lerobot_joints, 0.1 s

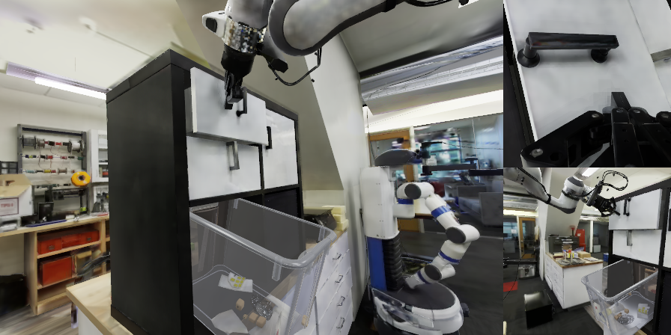R joints 56 10 -43 -88 -48 128 -18, 737 81 608, 70 -51 -50, -40 30 -87, 0. Camera 370 518 398, 57 -82 5, -82 -57 -6
{"j1.pos": 56.0, "j2.pos": 9.9, "j3.pos": -43.3, "j4.pos": -87.7, "j5.pos": -48.5, "j6.pos": 128.2, "j7.pos": -18.4, "grip.pos": 0}

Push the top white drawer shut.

{"j1.pos": 51.4, "j2.pos": 16.6, "j3.pos": -43.0, "j4.pos": -80.9, "j5.pos": -41.4, "j6.pos": 131.6, "j7.pos": -23.3, "grip.pos": 0}
